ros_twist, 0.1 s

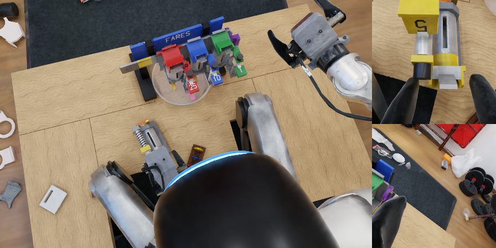R 330 -271 469, 96 5 -27, 20 -82 53, 85. L 201 61 224, 73 7 -68, 10 -100 0, 56. Camera 118 34 942, 21 -9 -97, -38 -92 0

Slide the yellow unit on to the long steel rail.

right_twist: {linear: {x: 0.000, y: 0.000, z: 0.000}, angular: {x: 0.00, y: 0.00, z: 0.00}}
right_gripper: {position: 0.085}
left_twist: {linear: {x: -0.003, y: -0.003, z: 0.011}, angular: {x: 0.02, y: -0.03, z: -0.03}}
left_gripper: {position: 0.053}
